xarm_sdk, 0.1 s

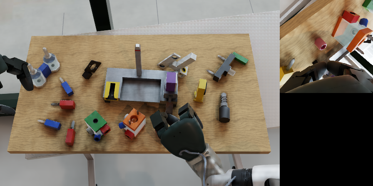R 289 -36 133, 74 30 -61, 20 76 62, 0, tips -23 77 119, -20 82 117, -53 37 50. L 279 261 248, -34 -59 -73, 92 -37 -13, 51, tips 22 50 121, 24 109 118, 49 35 46. Camera 1 3 803, 46 3 -89, 1 -100 -3
right.set_servo_cartesian([288.8, -36.0, 132.6, 134.6, 30.2, 138.5])
right.set_gripper_position(0)
right.move_thumb(-23.2, 76.7, 118.7)
right.move_index(-20.3, 82.3, 116.7)
right.move_middle(-52.5, 37.0, 50.2)
left.set_servo_cartesian([279.4, 261.4, 248.0, -170.2, 41.8, 74.6])
left.set_gripper_position(455)
left.move_thumb(22.0, 50.3, 120.7)
left.move_index(23.6, 108.8, 118.4)
left.move_middle(49.1, 34.7, 46.5)

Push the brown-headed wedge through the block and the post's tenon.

right.set_servo_cartesian([293.9, -39.1, 132.8, 135.2, 29.3, 137.9])
right.move_thumb(-23.2, 76.8, 118.7)
right.move_index(-20.3, 82.4, 116.7)
left.set_servo_cartesian([279.5, 261.4, 247.7, -170.1, 41.8, 74.6])
left.set_gripper_position(501)
left.move_thumb(21.9, 50.5, 120.7)
left.move_index(23.4, 108.0, 118.3)
